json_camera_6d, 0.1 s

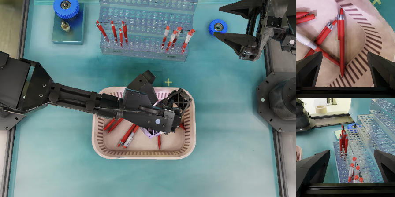R 178 -186 582, -96 -24 16, 27 -94 21, 63. L 55 36 715, 9 -7 99, 72 -69 -11, 62. Camera 793, 2 -21 -98
{"right": {"position": [0.178, -0.186, 0.582], "rotation": [-0.099, -0.240, -0.966, 0.270, -0.941, 0.206], "gripper": 0.063}, "left": {"position": [0.055, 0.036, 0.715], "rotation": [-0.690, -0.724, 0.014, 0.718, -0.687, -0.110], "gripper": 0.062}}

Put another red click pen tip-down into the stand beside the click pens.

{"right": {"position": [0.178, -0.186, 0.582], "rotation": [-0.099, -0.240, -0.966, 0.270, -0.941, 0.206], "gripper": 0.064}, "left": {"position": [0.054, 0.033, 0.717], "rotation": [-0.691, -0.722, 0.029, 0.716, -0.690, -0.105], "gripper": 0.025}}
